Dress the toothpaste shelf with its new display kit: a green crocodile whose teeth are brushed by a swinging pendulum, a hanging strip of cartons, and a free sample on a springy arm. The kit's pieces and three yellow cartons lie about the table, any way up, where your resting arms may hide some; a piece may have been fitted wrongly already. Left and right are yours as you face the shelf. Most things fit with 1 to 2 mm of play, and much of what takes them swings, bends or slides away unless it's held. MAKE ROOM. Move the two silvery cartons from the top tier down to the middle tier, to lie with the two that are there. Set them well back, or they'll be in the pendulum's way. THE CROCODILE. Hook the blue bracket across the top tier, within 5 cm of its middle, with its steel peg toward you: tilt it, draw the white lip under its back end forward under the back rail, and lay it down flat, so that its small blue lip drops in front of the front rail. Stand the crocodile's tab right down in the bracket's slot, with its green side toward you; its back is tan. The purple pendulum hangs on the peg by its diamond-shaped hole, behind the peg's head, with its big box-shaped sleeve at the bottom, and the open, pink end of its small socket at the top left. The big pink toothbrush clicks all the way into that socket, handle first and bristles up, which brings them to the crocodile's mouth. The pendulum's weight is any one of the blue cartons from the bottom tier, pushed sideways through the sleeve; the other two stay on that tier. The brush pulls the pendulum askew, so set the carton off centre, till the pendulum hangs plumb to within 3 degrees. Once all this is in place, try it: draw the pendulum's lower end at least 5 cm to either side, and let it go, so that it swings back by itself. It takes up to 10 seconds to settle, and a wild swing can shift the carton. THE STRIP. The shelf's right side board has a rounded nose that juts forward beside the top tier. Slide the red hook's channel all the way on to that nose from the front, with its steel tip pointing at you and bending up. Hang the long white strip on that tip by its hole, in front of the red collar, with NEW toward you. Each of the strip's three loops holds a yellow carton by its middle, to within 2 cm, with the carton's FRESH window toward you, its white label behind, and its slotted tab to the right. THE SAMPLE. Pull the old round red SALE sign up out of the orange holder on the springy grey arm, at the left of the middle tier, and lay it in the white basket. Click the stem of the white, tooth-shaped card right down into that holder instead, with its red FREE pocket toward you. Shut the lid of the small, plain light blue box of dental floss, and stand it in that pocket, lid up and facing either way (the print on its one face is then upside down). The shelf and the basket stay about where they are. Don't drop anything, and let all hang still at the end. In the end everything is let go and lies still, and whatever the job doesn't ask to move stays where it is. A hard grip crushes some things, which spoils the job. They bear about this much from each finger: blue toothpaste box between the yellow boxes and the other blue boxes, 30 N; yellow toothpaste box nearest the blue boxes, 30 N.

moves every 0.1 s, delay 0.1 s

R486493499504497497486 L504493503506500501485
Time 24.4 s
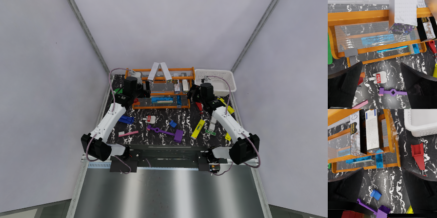C560 R551684386487553584594533494084 L467671381523557579597485482085

R473487497508495494486 L508487507512500502485
R466483497511494493490 L511482509515501503489
R463476500514494491500 L512471512521501504500
R466471505517495491500 L510462515525500504500
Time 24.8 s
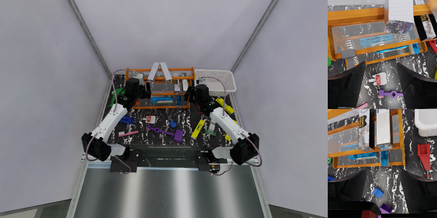C560 R542683384483551584596530502071 L470672382524555580597487480070

R471470507517497491500 L508461515525499503500
R468464510519496492500 L508459515526498503500
R467457512521497493500 L507457516527498503500
R468455513520497494500 L507459514525498503500
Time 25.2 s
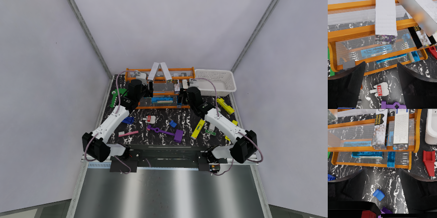C560 R531681382480545587597519512071 L474668385524541588597494477070

R467452517520497495500 L503464510520498502500
R469452521519498496500 L499470507514498500500
R470452522519498496500 L498477504510498500500
R479460517515499498500 L498483502507498500500
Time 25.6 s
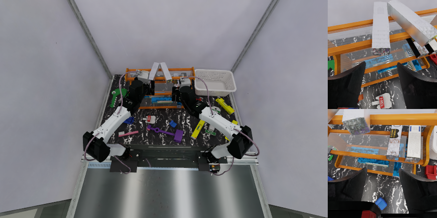C560 R520674385477535591597510520071 L476663387523529593597500476070

R483463515513500499500 L498485501506498500500
R486464514512500500500 L498486500506498500500
R484464515512500500500 L498486500506499499500
R484466512511499500500 L499487500505499499500
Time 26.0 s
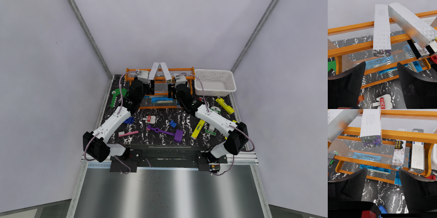C560 R515669389477529593597505523071 L475662388522528593597500477070

R487469511510500501500 L499487500505499499500
R489470509509500501500 L499486500505499499500
R490471509509500501500 L499486500505499499500
R490471508509500501500 L499486500505499499500
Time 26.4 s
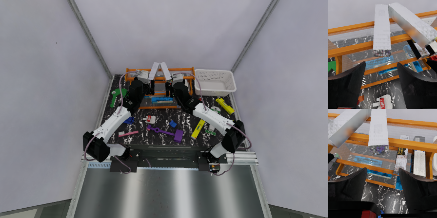C560 R511667391476526593597502525071 L475662388522528594597500477070

R490471508509500502500 L499486500505499499500
R490472507508500502500 L499486500505499499500
R492474506507500503500 L499487499505499499500
R494475505507501503500 L499489499504500500500
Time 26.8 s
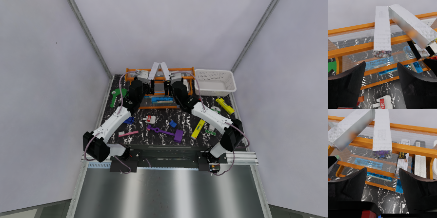C560 R509665392475524594597500526071 L475661388522526594597500477070

R496477504506501503500 L500491499
R496477503506501503500 L500495499
R496478503506501503500 L500497499
R496478503506501503500 L500498499
